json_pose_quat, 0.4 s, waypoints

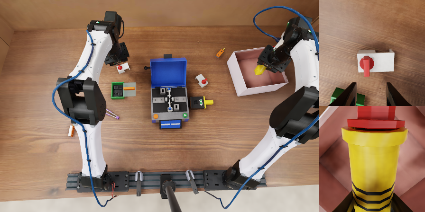R 453 -416 125, 24 -9 -97, -59 -81 -7, 34. L 500 203 87, 16 4 -99, 35 -94 2, 31. Camera 63 31 787, 31 -1 -95, -1 -100 0
{"right": {"position": [0.453, -0.416, 0.125], "rotation": [0.007, 0.942, -0.310, 0.131], "gripper": 0.034}, "left": {"position": [0.500, 0.203, 0.087], "rotation": [0.007, -0.980, -0.180, -0.084], "gripper": 0.031}}

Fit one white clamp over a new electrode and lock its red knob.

{"right": {"position": [0.453, -0.415, 0.078], "rotation": [0.004, 0.948, -0.308, 0.085], "gripper": 0.022}, "left": {"position": [0.502, 0.209, 0.060], "rotation": [0.008, -0.979, -0.185, -0.084], "gripper": 0.030}}
